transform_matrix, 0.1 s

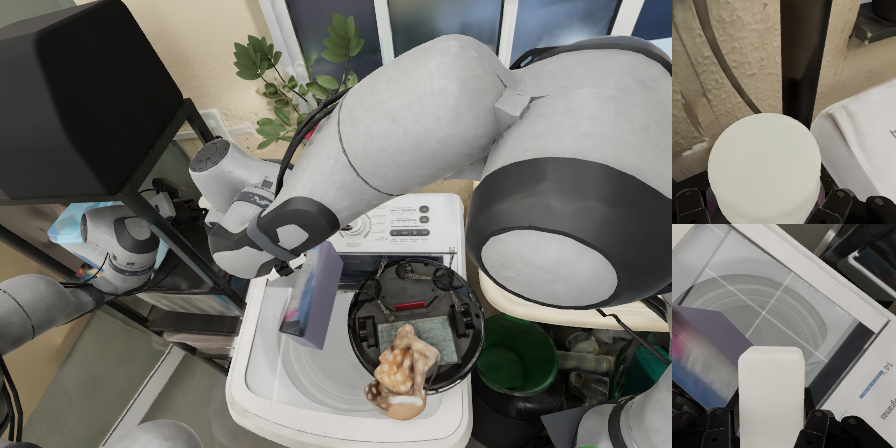R 454 182 366, 10 4 -99, 95 28 11, 50. L 766 397 299, 53 -56 -64, -73 -68 0, 75. Camera -18 -19 998, 65 8 -76, -16 -96 -23
right matrix: -0.287 0.952 0.103 0.454 0.958 0.285 0.035 0.182 0.004 0.108 -0.994 0.366; gripper: 0.050
left matrix: 0.435 -0.730 0.527 0.766 -0.464 -0.684 -0.563 0.397 0.771 0.000 -0.637 0.299; gripper: 0.075

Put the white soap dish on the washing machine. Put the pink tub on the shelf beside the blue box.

right matrix: -0.293 0.949 0.114 0.456 0.955 0.295 -0.002 0.229 -0.036 0.108 -0.994 0.346; gripper: 0.009
left matrix: 0.437 -0.736 0.517 0.764 -0.470 -0.677 -0.567 0.403 0.767 0.005 -0.642 0.291; gripper: 0.088
